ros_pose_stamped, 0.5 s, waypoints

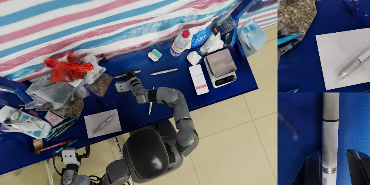R 382 -39 18, 65 8 -75, 76 -11 64, 19. L 153 279 183, 75 -33 -58, -36 -93 6, 82. Camera 152 -1 1182, 11 -4 -99, -37 -93 0
right_pose: {position: {x: 0.3821, y: -0.0385, z: 0.0177}, orientation: {x: 0.688, y: 0.634, z: 0.287, w: 0.204}}
right_gripper: {position: 0.0186}
left_pose: {position: {x: 0.1531, y: 0.2794, z: 0.1834}, orientation: {x: 0.876, y: -0.151, z: 0.445, w: 0.109}}
left_gripper: {position: 0.0818}

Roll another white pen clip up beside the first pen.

right_pose: {position: {x: 0.3854, y: -0.0392, z: 0.0140}, orientation: {x: 0.689, y: 0.638, z: 0.279, w: 0.203}}
right_gripper: {position: 0.0195}
left_pose: {position: {x: 0.1531, y: 0.2795, z: 0.1835}, orientation: {x: 0.876, y: -0.151, z: 0.445, w: 0.108}}
